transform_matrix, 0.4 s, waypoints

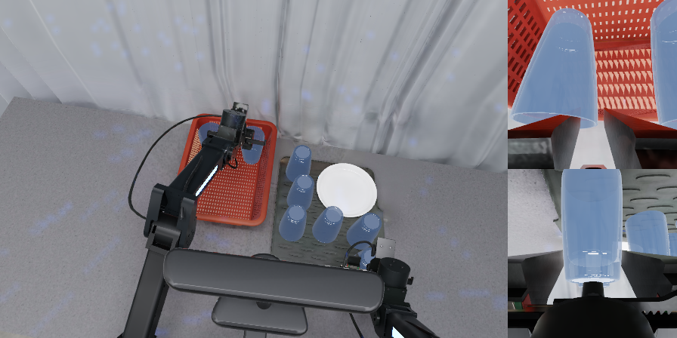R 301 -273 107, 72 -5 -70, 8 100 1, 62. L 648 99 122, 71 -14 -69, 16 99 -4, 23. Camera 2 22 1048, 49 3 -87, 10 -100 2
right matrix: -0.694 0.079 0.716 0.301 0.062 0.997 -0.051 -0.273 -0.717 0.009 -0.697 0.107; gripper: 0.062
left matrix: -0.691 0.159 0.705 0.648 0.083 0.987 -0.141 0.099 -0.718 -0.039 -0.695 0.122; gripper: 0.023

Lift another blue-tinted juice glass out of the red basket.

right matrix: -0.695 0.079 0.714 0.300 0.058 0.997 -0.054 -0.272 -0.717 0.004 -0.698 0.107; gripper: 0.083
left matrix: -0.690 0.158 0.707 0.650 0.078 0.986 -0.145 0.099 -0.720 -0.045 -0.693 0.123; gripper: 0.000
